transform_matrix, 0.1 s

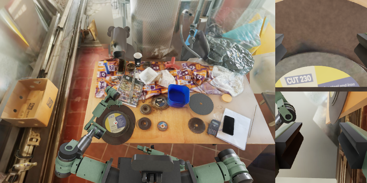R 197 57 59, 30 95 -3, 6 -5 -100, 42. L 548 295 40, 6 1 -100, 22 -98 0, 75. Camera -99 43 1364, 53 3 -85, 4 -100 -1
right matrix: 0.951 0.065 0.301 0.197 -0.298 -0.053 0.953 0.057 0.078 -0.996 -0.031 0.059; gripper: 0.042
left matrix: 0.974 0.218 0.063 0.548 0.218 -0.976 0.011 0.295 0.064 0.003 -0.998 0.040; gripper: 0.075

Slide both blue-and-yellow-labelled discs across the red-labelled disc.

right matrix: 0.946 0.012 0.324 0.187 -0.324 -0.020 0.946 0.109 0.018 -1.000 -0.015 0.032; gripper: 0.043
